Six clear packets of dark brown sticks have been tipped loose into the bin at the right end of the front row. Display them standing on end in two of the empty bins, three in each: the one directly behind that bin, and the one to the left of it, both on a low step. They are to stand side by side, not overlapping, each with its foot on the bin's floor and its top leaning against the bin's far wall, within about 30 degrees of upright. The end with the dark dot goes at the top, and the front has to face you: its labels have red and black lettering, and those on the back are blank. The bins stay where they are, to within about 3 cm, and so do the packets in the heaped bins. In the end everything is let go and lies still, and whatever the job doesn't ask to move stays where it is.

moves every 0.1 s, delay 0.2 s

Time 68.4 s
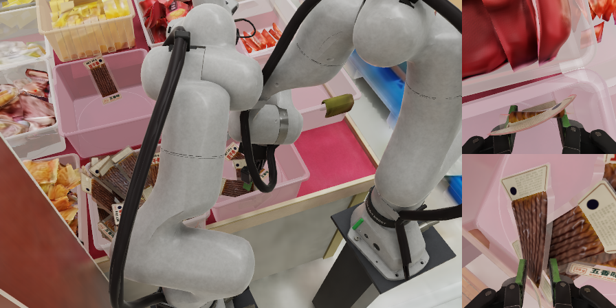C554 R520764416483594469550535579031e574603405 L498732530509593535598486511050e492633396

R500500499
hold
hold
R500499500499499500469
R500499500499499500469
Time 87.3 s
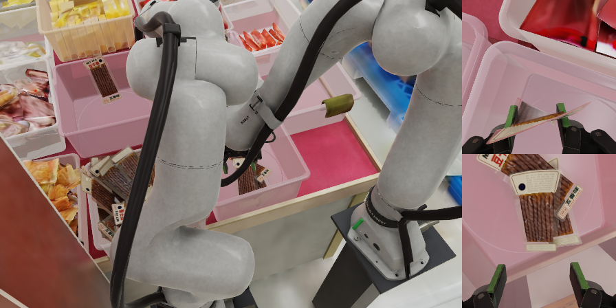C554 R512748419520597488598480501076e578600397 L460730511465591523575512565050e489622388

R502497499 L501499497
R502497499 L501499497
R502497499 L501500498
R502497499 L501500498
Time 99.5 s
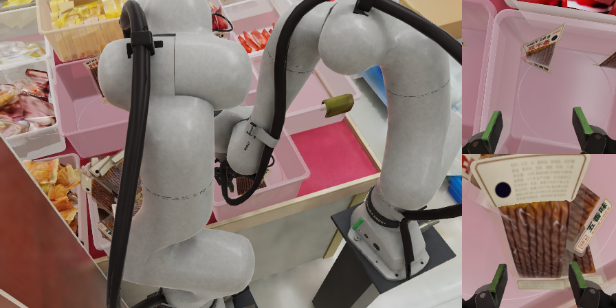C554 R517774419526596491597474501074e562612410 L468710497480595525586505551083e485606370

R499504504
R499502503
R499501503
R499500503
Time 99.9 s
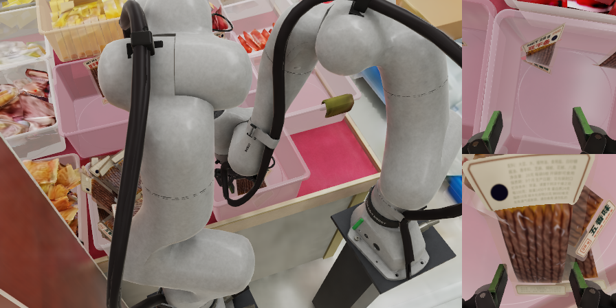C554 R517775419526596491597474501074e561613410 L468710497480595525586505551083e485606370

R499500504
R499500504
R499500503
hold
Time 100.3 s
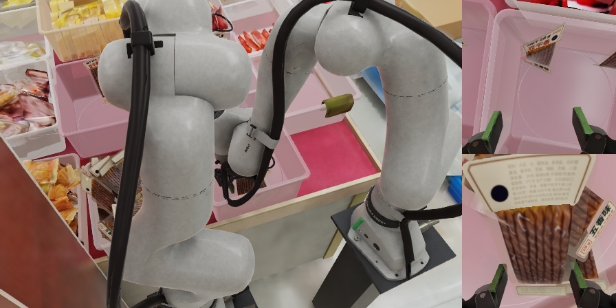C554 R517775419526596492597474500074e561613410 L468710497480595525586505551083e485606370

hold
hold
hold
hold
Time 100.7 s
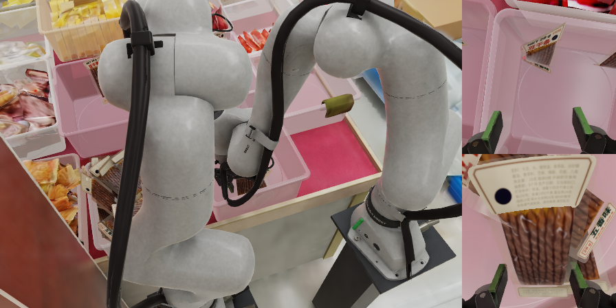C554 R517775420526596493596474500074e560613409 L468710497480595525586505551083e485606370

R501500500499500500460
R500500500499500500460
R501500500499500500460
R504501498499500499460
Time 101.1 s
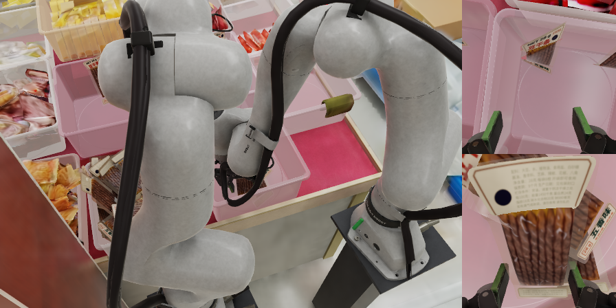C554 R516775420526596493597474500060e560613409 L468710496480595525586505551083e485606370

R505501498499500499460
R505501498499500499460
R505501498499500499460
R505501498499500499460
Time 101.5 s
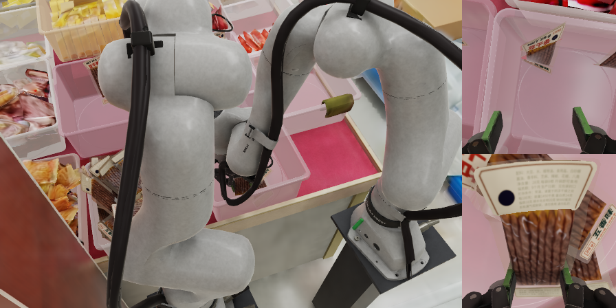C554 R516775420525596493597475500052e560613409 L468710496480595525586505551083e485606370

R505501498
R505501498
R505501498
R505501498
R504496498500500501490
R503491498500500502490
R501477499501499506490
R499464500502498511490
R497450502502494514490
R496440504501491516490
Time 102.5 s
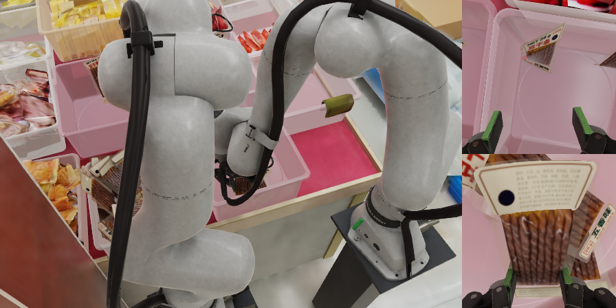C554 R516772420522597494598478501051e564610407 L468710496480595525586505551083e485606370

R497447504501492513490
R499447506500487512490
R500448507499482511490
R500446509498478511490 L500498500500502499500
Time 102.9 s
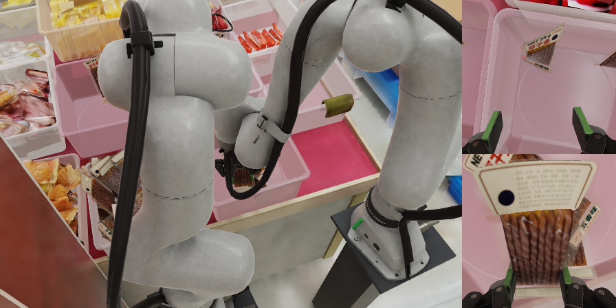C554 R515759421512599494599488511051e574603402 L468710496480595525586505551083e485605369

R502443511498475510490 L501496499500504498500
R504442511498474509490 L502491497499509495500
R504441510498473509490 L503487495499513492500
R504442509499473509490 L503481493500518490500
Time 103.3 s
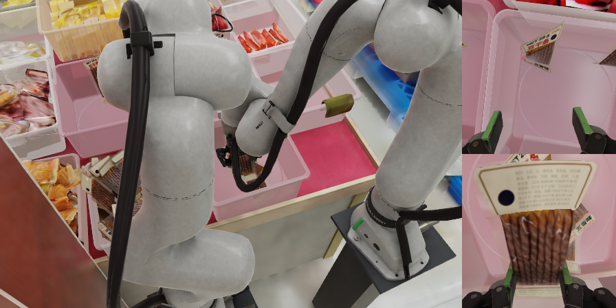C554 R514747425505600492594498535051e584598395 L468708496483595525589504545083e484605368

R504442509499473510490 L504477492500521488500
R504443509500473510490 L505475490501523488500
R504444510500473510490 L506474490502524488500
R504444510500474511490 L507475490504524488500
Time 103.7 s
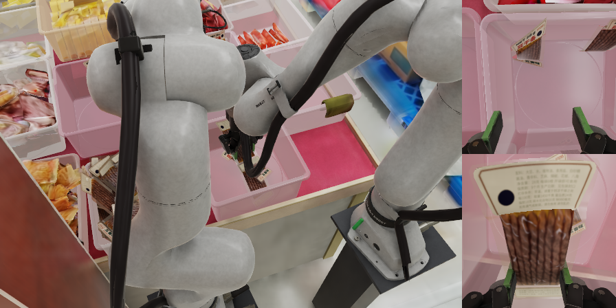C554 R514733428500600491580506560051e593594386 L469701494499596527597494525083e482602364

R502444509500474511490 L507476490505524487500
R499446511499474512490 L506476491506524488500
R495448512499474512490 L506476491507524488500
R491455518497475514490 L506476492508523489500
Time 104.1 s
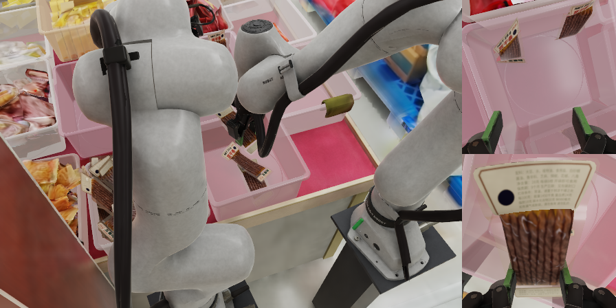C554 R516720433494599489561512578051e601593381 L470694491518594530598481499083e479600359

R487461523495475515490 L506476493509522489500
R484469530493476516490 L505476495510521489500
R481474535492477517490 L504476496510521489500
R477478538491477518490 L504476497511520489500
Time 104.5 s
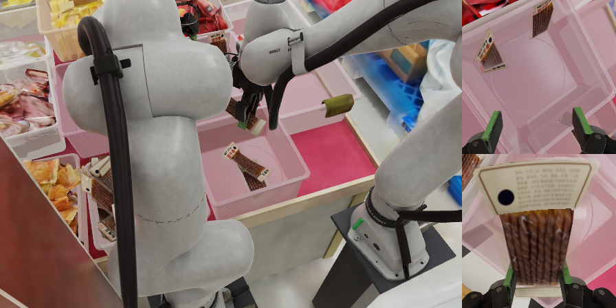C554 R516711439487598483541521589051e604593381 L472687488533589531593473477083e478599356

R474481540491477519490 L503476499512519489500
R472482542492478519490 L503476500513518489500
R472482544493478520490 L503477501513517490500
R472481546494479521490 L502477501513516490500
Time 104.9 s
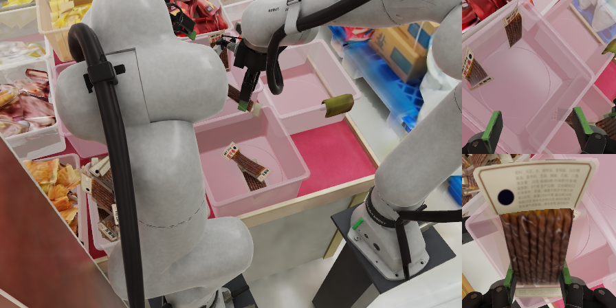C554 R513707449476593471517533593051e600594388 L474680485549581532583468455083e476598353

R473480547494479522490 L502477501513515491500
R474479548495480522490 L501478502513514491500
R474479549495480523490 L500479502513513491500
R474478549496481524490 L499481503512511492500
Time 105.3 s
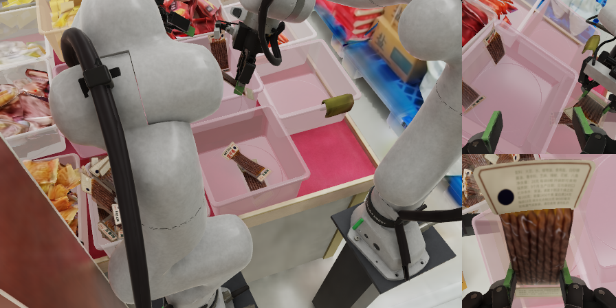C554 R509704461467585459491541591051e593596400 L475674483561572533571469437083e475598352

R474478550497481525490 L498483503511509492500
R475479548497483524490 L497487504509507494500
R476480544498485523490 L497490505506505495500
R478481538499487520490 L496492506505503496500
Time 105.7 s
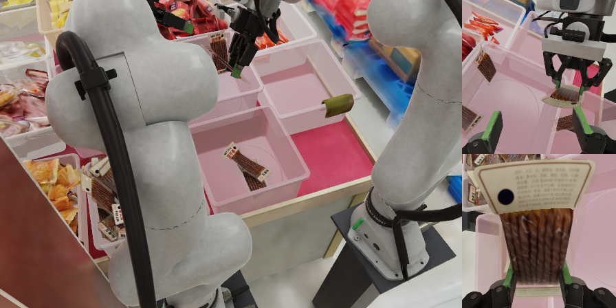C554 R505701473459575448467540585051e587602412 L476669482570564533561472425083e474598352

R481483528500491515490 L496494508503501496500
R482482523500493513490 L495496508502500497500
R483481520500494513490 L495497508501500497500
R484480518500494513490 L495497507501500497500
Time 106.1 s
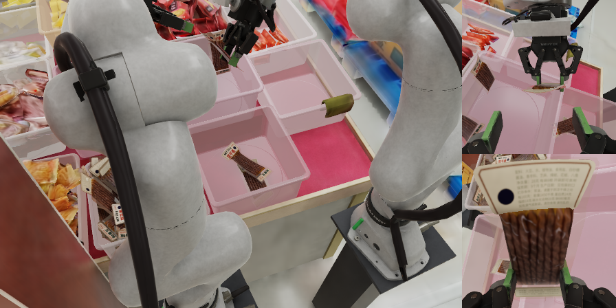C554 R502700481455568442452537580051e582608422 L477668481572561533558474422083e474598352

R486481518500495512490 L494497508
R486482517500496511490 L494497508
R487482514500497510490 L494498508
R487482513500497510490 L494498508501500497500
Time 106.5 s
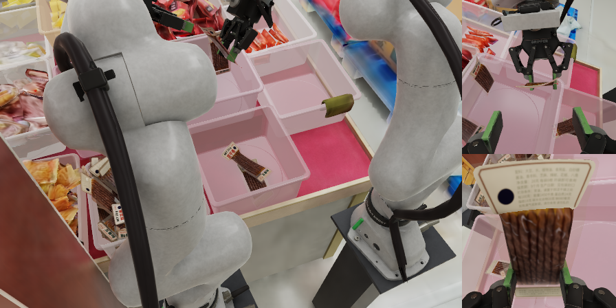C554 R501699485453565440447534578051e581610425 L477667481573560533557475422083e473598352

R487482513501497510490 L494498508501500497500
R487482513501497510490 L494498508
R488482511501498508490 L494499508
R489483508500498507490 L496501507
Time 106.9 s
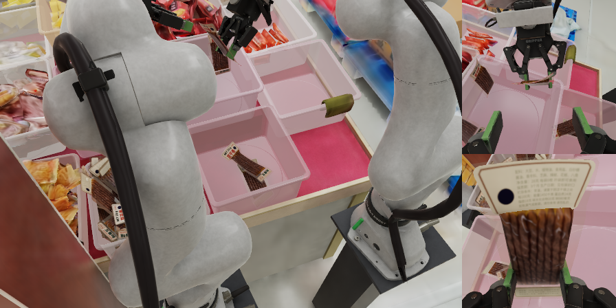C554 R500698487452563439444532576051e581613428 L476666481573559534556475421083e473598352

R489483506500499506490 L498501505
R490483505501499506490 L500501503
R490483505501499506490
R493486505501499505490
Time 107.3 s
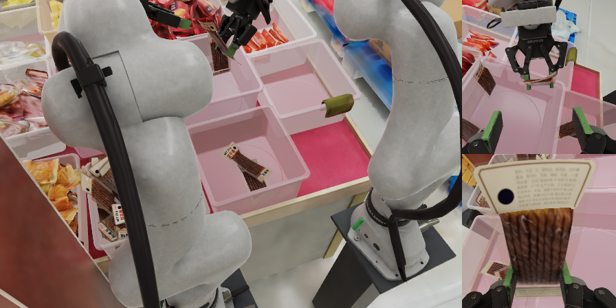C554 R498697488451561438442531576051e580614429 L475667483574558534556474421083e472599354

R496491503500500503490 L501499499
R498496502 L501499498
hold
hold
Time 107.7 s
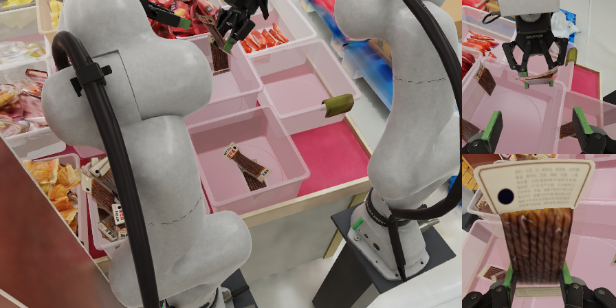C554 R497694489449560438441528576051e581614429 L475666483574558534556474421083e472599354

hold
hold
hold
hold
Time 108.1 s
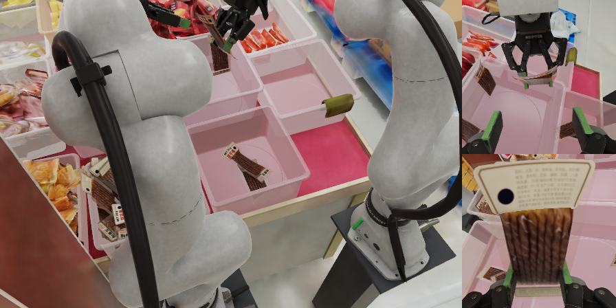C554 R497694489449560438441529576051e581614430 L475666483574558534556474421083e472599354

hold
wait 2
L500501498
L500502498
L500502499
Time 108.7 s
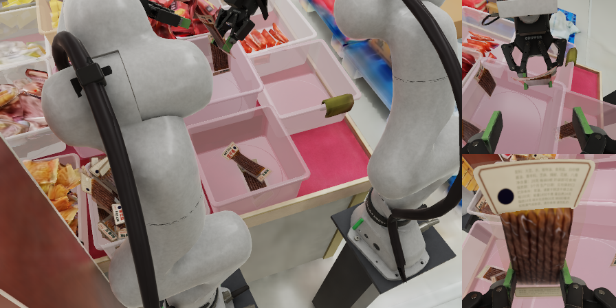C554 R497694489449560438441528576051e581614430 L475666483574558534556474421083e472599354

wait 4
L503503502
L507506504
L516513508
L524520513501498500500
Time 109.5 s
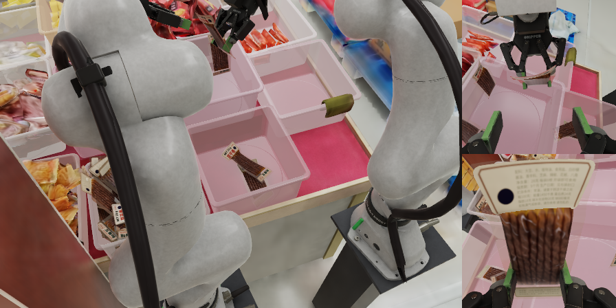C554 R497694489449560438441528576051e581614430 L477667483575558533555473421083e472599354

L531527519
L534531522
L527527520
L524526520
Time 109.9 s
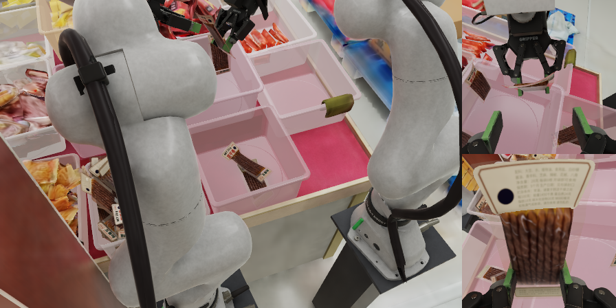C554 R497694489449560438441528576051e581614430 L485672485575558533556473422083e473599355

L522525521
L520523520
L518521519
L513516516
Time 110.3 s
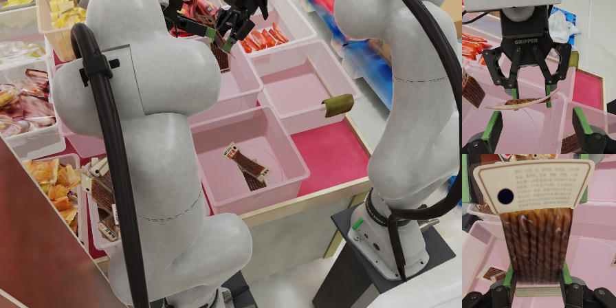C554 R497694489449560438441528576051e581614430 L493679488575558533556473422083e474600358

L508512514
L503508512
L501506511
L500505510502498501460
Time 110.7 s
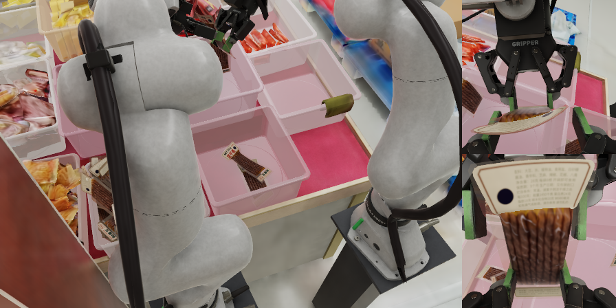C554 R497694489449560438441529576051e581614430 L496682490575558533556473422083e475601360

L500505510502498501460
L500505510502498501460
L501505509501498501460
L504504506500500500460
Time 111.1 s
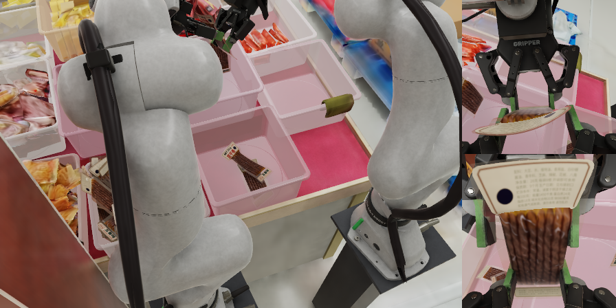C554 R497694489449560438441529576051e581614430 L495682491574558535557474422059e475601360

L505504504500500500460
R498500499 L504503504500500500460
R497499499 L504503504500500500460
R497499499 L503502503500500500460
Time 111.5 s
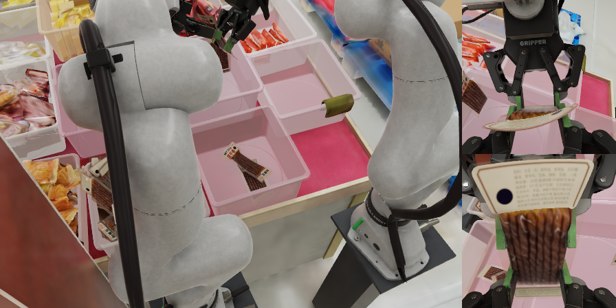C554 R498694489449560438442529576051e581614430 L495682492573558536558474422051e475601360

R497499498 L503502503
R496499498 L503502503
R496499498 L503502503
R496499498 L503502503
R497499499501499500519 L503502503
R497498499501499500519 L503502503
R500495502501499500519 L503502503
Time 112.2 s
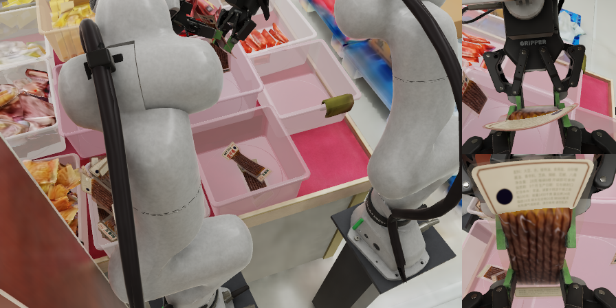C554 R498694489449560438442529576051e581614430 L495682492573558536558475422051e475601361

R503493506500500500512 L501501503
R515494510500501498500 L494497503499498500490
R525496513500502497500 L488493502498497501490
R538503507500504492506 L482491502494493503490
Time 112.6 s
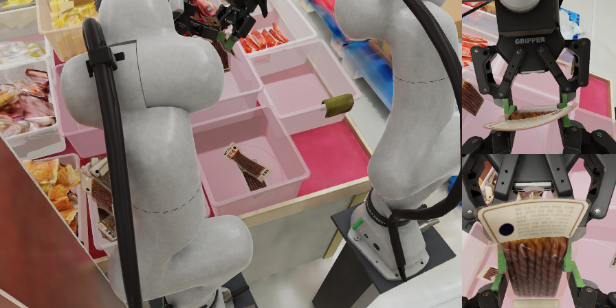C554 R497691490449560439442528576070e581613429 L497684492574558535557474422051e475602362

R549509501500506488506 L477489502489490505490
R553518489501508485500 L477493502487487507490
R552523481501509483500 L478495502486486508490
R547526478502509484500 L482498501487487508490
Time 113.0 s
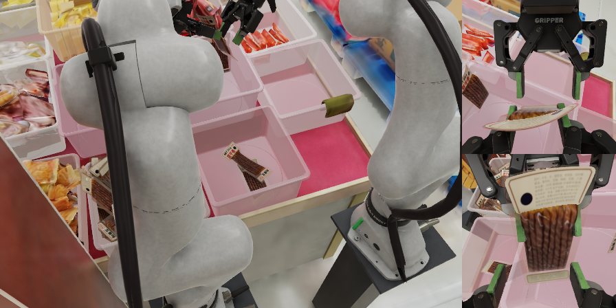C554 R505692491451564441448532579076e584610426 L493684494569562536564471429051e475601361

R545528475503510484500 L485505503487486508490
R546530474504511484500 L487510506487485508490
R544529475504510485500 L488513507488486508490
R546529474505511485500 L489518510488485508490
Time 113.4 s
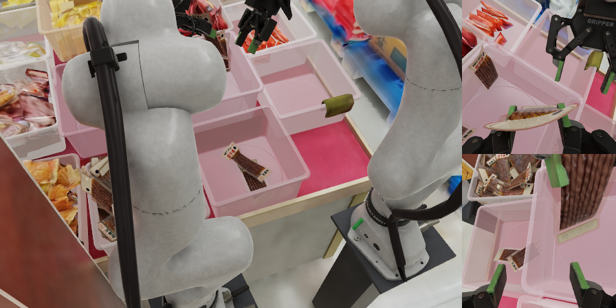C554 R518698485456573448463538585076e589604417 L489687496558572537576468443051e477601362

R547529474505511484500 L489522512488484508490
R545527475505511485500 L489522513489484507490
R545527474505511485500 L489523514490484507490
R546527473505511485500 L489523516490483507490
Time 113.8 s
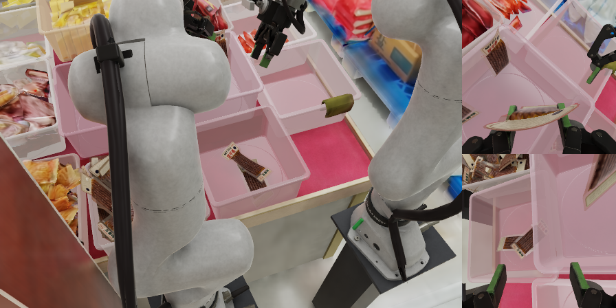C554 R528705479461580455478540589076e594599409 L488694498548580537585468458051e478603364

R545526475505511486500 L489521516491484507490
R543528473506512486500 L489522517492483508490
R541530471507513486500 L488524519492481509490
R535526473506511488500 L488520517493483508490
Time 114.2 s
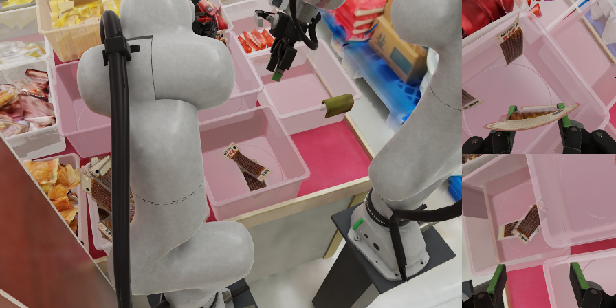C554 R537711474467586461493538592076e598596401 L487701501538585536592471472051e479605368

R524528469507512487500 L489522518494482508490
R515531466508513486500 L487524520494480508490
R510527471507510488500 L488518517495483507490
R501527470507510488500 L488517518496483507490
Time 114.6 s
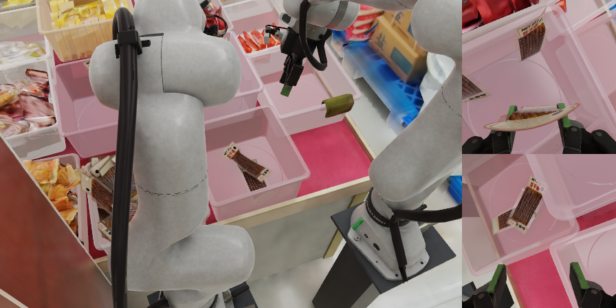C554 R544718466472591470510533594076e602594394 L486709505525590535597477491051e482608373

R496528471507511488500 L487517519497482507490
R493528472507511489500 L486516519497482508490
R490530470507511489500 L486516520497482508490
R489531470508512489500 L486516522498482508490
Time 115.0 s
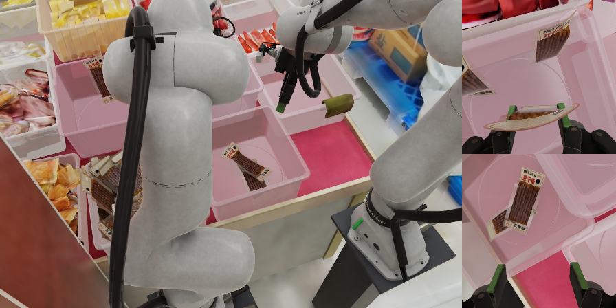C554 R540726457479595478525527593076e603593389 L485716509514593535598482507051e486612378

R490530472508512489500 L485514522499483508490
R491528475507510490500 L485513522500486507490
R493527478507509491500 L485511521500488506490
R493527481507509492500 L484510520500490505490
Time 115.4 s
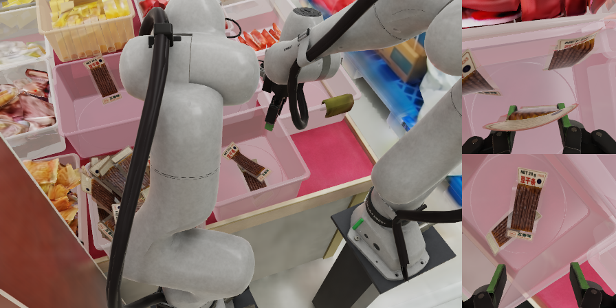C554 R534733448486598487539518590076e601593387 L484722513503594533597489523051e490616382

R492528481506509492500 L484509520500490505490
R496523487504506494500 L485505515500493504490
R496522488504505495500 L487504514500495504490
R496521490504505496500 L487503513500496503490
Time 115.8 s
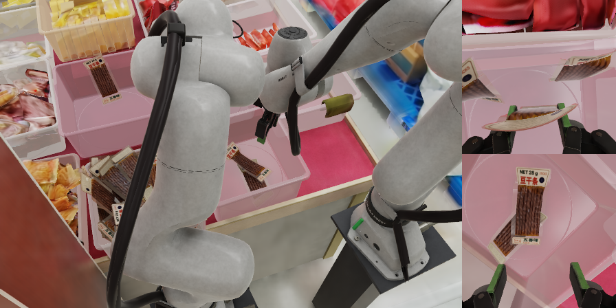C554 R531738442491599494549510587076e598594387 L483726517498594533595492530051e492620386

R498519493503503496500 L488501511500496503490
R498519491502502496500 L487501510500496503490
R498518492502502496500 L488501509500497503490
R498517492502502497500 L488500509500497503490
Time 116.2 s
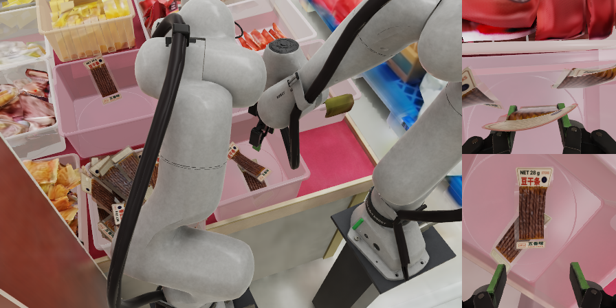C554 R529741439494600497554506584076e595594388 L482728519497594533595492532051e493623389

R498516493502502497500 L488500508500497503490
R499516493502501497500 L488499508500497502490
R499515493502501497500 L488499508500498502490
R499516492502501497500 L488499508500498502490
